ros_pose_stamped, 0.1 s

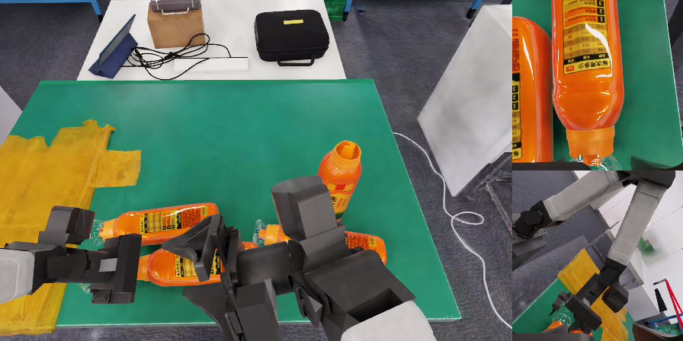R 236 6 311, -16 96 -22, 54 27 79, 74. L 311 182 42, 22 -50 -84, -97 -4 -23, 74. Camera 108 -92 715, 58 0 -81, 2 -100 1
right_pose: {position: {x: 0.2361, y: 0.0057, z: 0.3108}, orientation: {x: -0.175, y: -0.760, z: -0.578, w: 0.241}}
right_gripper: {position: 0.0740}
left_pose: {position: {x: 0.3107, y: 0.1825, z: 0.0415}, orientation: {x: 0.669, y: -0.686, z: 0.267, w: 0.102}}
left_gripper: {position: 0.0740}

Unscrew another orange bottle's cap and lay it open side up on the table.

right_pose: {position: {x: 0.2361, y: 0.0057, z: 0.3108}, orientation: {x: -0.174, y: -0.760, z: -0.578, w: 0.240}}
left_pose: {position: {x: 0.3189, y: 0.1860, z: 0.0337}, orientation: {x: 0.671, y: -0.686, z: 0.266, w: 0.089}}
left_gripper: {position: 0.0736}
